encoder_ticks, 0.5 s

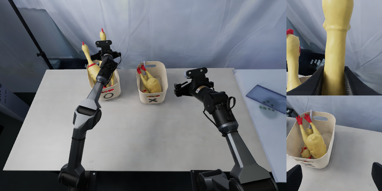R joints 11 73 -68 7 38 -6, 366 -207 327, 77 21 -60, 26 -97 0, 99. L joints -18 143 -143 45 48 -43, 659 221 253, 85 30 -42, 27 -95 -14, 23. Camera -85 -30 929, 54 3 -84, 1 -100 -2
2172,2876,1272,2128,2479,1976,99,1847,3674,420,2560,2590,1554,23

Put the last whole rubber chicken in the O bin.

2172,2876,1272,2128,2479,1976,100,1833,3721,418,2582,2604,1530,0
